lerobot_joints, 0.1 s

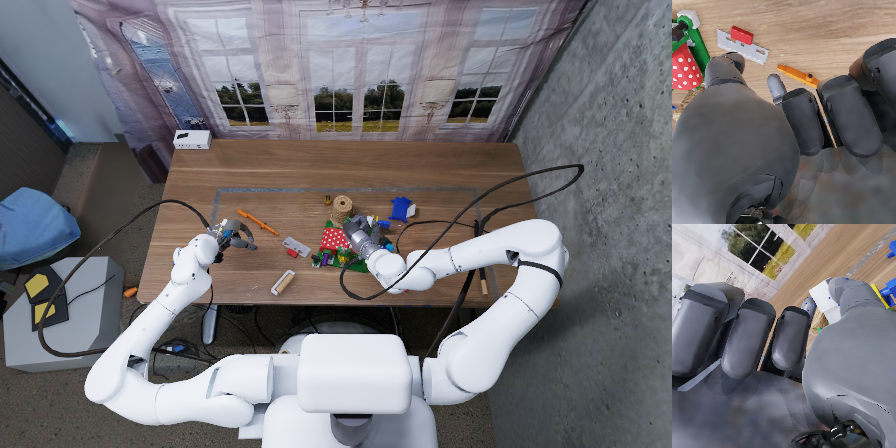R joints 60 -45 -142 -144 -85 -13 55, 504 -77 250, 88 -41 -22, -41 -91 8, 16, tips -61 -148 231, -60 -172 231, -26 -135 139, -12 -144 129, 5 -151 122. L joints 83 72 -23 -132 -7 43 -32, 449 292 181, -18 -41 -90, 82 45 -36, 28, tips -69 149 218, -68 186 218, -32 147 125, -13 153 117, 9 153 118. Camera -107 31 1335, 48 0 -88, 1 -100 1
{"right_j1.pos": 59.5, "right_j2.pos": -45.5, "right_j3.pos": -142.4, "right_j4.pos": -144.1, "right_j5.pos": -85.1, "right_j6.pos": -12.8, "right_j7.pos": 55.2, "right_grip.pos": 17, "right_thumb_x.pos": -61.3, "right_thumb_y.pos": -147.8, "right_thumb_z.pos": 230.9, "right_index_x.pos": -59.8, "right_index_y.pos": -172.0, "right_index_z.pos": 231.3, "right_middle_x.pos": -26.0, "right_middle_y.pos": -134.9, "right_middle_z.pos": 138.8, "right_ring_x.pos": -11.7, "right_ring_y.pos": -143.5, "right_ring_z.pos": 128.8, "right_little_x.pos": 5.4, "right_little_y.pos": -150.9, "right_little_z.pos": 122.4, "left_j1.pos": 82.7, "left_j2.pos": 71.6, "left_j3.pos": -22.5, "left_j4.pos": -132.4, "left_j5.pos": -6.7, "left_j6.pos": 42.9, "left_j7.pos": -32.3, "left_grip.pos": 30, "left_thumb_x.pos": -68.8, "left_thumb_y.pos": 149.2, "left_thumb_z.pos": 218.2, "left_index_x.pos": -68.0, "left_index_y.pos": 185.7, "left_index_z.pos": 218.0, "left_middle_x.pos": -31.6, "left_middle_y.pos": 146.8, "left_middle_z.pos": 124.9, "left_ring_x.pos": -13.0, "left_ring_y.pos": 153.3, "left_ring_z.pos": 116.9, "left_little_x.pos": 8.7, "left_little_y.pos": 152.7, "left_little_z.pos": 118.4}

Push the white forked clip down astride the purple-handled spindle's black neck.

{"right_j1.pos": 56.9, "right_j2.pos": -43.5, "right_j3.pos": -139.7, "right_j4.pos": -147.4, "right_j5.pos": -93.7, "right_j6.pos": -8.0, "right_j7.pos": 56.7, "right_grip.pos": 0, "right_thumb_x.pos": -61.4, "right_thumb_y.pos": -147.7, "right_thumb_z.pos": 230.9, "right_index_x.pos": -59.7, "right_index_y.pos": -171.9, "right_index_z.pos": 231.2, "right_middle_x.pos": -26.0, "right_middle_y.pos": -134.9, "right_middle_z.pos": 138.8, "right_ring_x.pos": -11.8, "right_ring_y.pos": -143.6, "right_ring_z.pos": 128.7, "right_little_x.pos": 5.4, "right_little_y.pos": -150.9, "right_little_z.pos": 122.4, "left_j1.pos": 82.7, "left_j2.pos": 71.6, "left_j3.pos": -22.5, "left_j4.pos": -132.4, "left_j5.pos": -6.7, "left_j6.pos": 42.9, "left_j7.pos": -32.3, "left_grip.pos": 32, "left_thumb_x.pos": -68.8, "left_thumb_y.pos": 149.3, "left_thumb_z.pos": 218.2, "left_index_x.pos": -67.9, "left_index_y.pos": 185.5, "left_index_z.pos": 218.0, "left_middle_x.pos": -31.6, "left_middle_y.pos": 146.9, "left_middle_z.pos": 124.8, "left_ring_x.pos": -13.0, "left_ring_y.pos": 153.3, "left_ring_z.pos": 116.9, "left_little_x.pos": 8.7, "left_little_y.pos": 152.7, "left_little_z.pos": 118.4}
